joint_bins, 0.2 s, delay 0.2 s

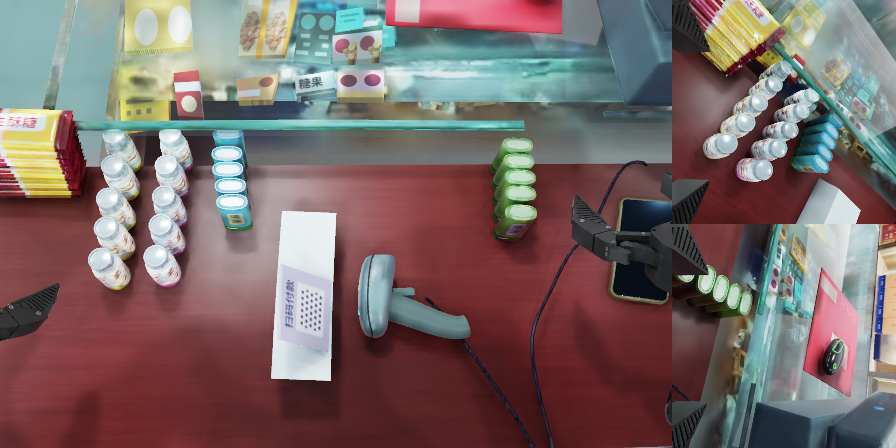R joints 4 -15 -21 -139 11 74 49, 483 -350 146, 79 21 -58, 26 -97 0, 108. L joints 40 67 46 -139 42 57 -32, 400 318 162, 53 -33 -78, -72 -66 -21, 108. Camera 149 2 868, 37 -3 -93, -1 -100 2

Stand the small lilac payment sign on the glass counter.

128 128 128 128 128 128 128 255 145 166 143 136 150 120 133 255
